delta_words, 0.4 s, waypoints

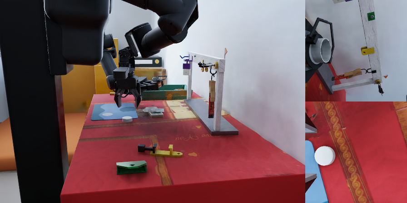R -99 268 1009, 1 100 0, -99 0 14, 66. L 27 212 1166, 87 -5 -49, -47 19 -86, 41. Camera 334, 0 24 97, 100 0 0

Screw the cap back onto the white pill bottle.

R left 5 down 50 near 2 ccw 1 close 1 L right 0 close 41
